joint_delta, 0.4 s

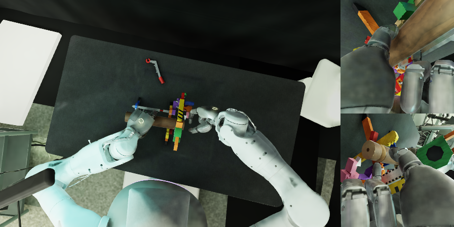R joints 116 -48 -31 102 -36 23 -19, 390 -71 206, -54 44 -72, -82 -9 56, 26, tips -49 -79 198, -45 -111 198, -27 -79 96, -7 -82 91, 12 -87 82. L joints 37 -50 41 126 -123 40 -33, 384 109 144, 13 3 -99, 98 -17 12, 42, tips -53 70 196, -54 125 197, -26 78 96, -7 82 92, 11 86 82. Camera 381 10 1287, 4 1 -100, 16 -99 0

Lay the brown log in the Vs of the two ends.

R500500500500500500500502t500500500i500500500m500500500r500500500 L470518528497469513519458i500500500m500500500r500500500
